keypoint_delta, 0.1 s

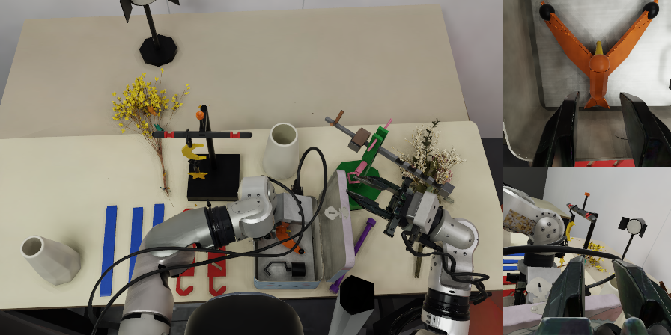R 164 630 292, -89 -11 44, 45 -30 84, 21. L 32 818 288, 17 99 0, -2 0 -100, 29. Camera 864, 0 89 46, 100 1 0

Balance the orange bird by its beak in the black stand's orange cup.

R500500500502499504498501496 L502510500496500504497500495
